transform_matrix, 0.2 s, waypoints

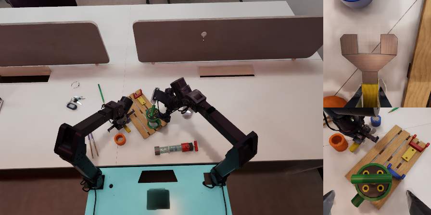R 303 -15 204, 17 68 -72, 97 -24 0, 87. L 296 188 35, 15 10 -98, 65 -76 2, 18. Camera -112 -27 968, 48 0 -88, -3 -100 -1
right matrix: 0.173 0.971 0.168 0.303 0.697 -0.241 0.675 -0.015 0.696 0.000 -0.718 0.204; gripper: 0.087
left matrix: 0.747 0.648 0.147 0.296 0.640 -0.761 0.105 0.188 0.180 0.016 -0.984 0.035; gripper: 0.018

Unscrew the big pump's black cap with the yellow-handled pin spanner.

right gripper: 0.088
left matrix: 0.753 0.643 0.137 0.297 0.636 -0.765 0.096 0.187 0.167 0.015 -0.986 0.023; gripper: 0.000
